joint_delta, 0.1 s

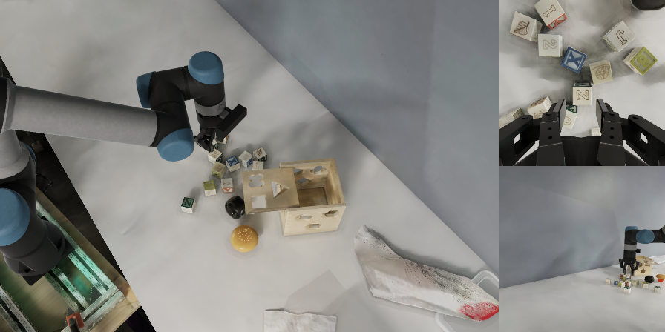R joints -212 -78 110 -122 -90 52, 513 -167 91, 0 0 -100, -100 -9 0, 36. Camera 56 -717 1089, 39 36 -85, 68 -73 0

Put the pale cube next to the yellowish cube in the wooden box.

R501500504500501504501
